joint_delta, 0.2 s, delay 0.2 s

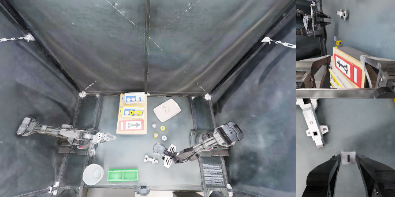R joints 26 -1 42 -24 37 69, -99 -147 49, 11 32 -94, 90 -42 -4, 24. L joints -5 -59 70 14 25 73, -6 222 179, 0 -81 -58, 0 58 -81, 62. Camera -164 1 1135, 44 -2 -90, 1 -100 3

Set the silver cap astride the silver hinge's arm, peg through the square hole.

R511540437490494434476 L500500500500500500501
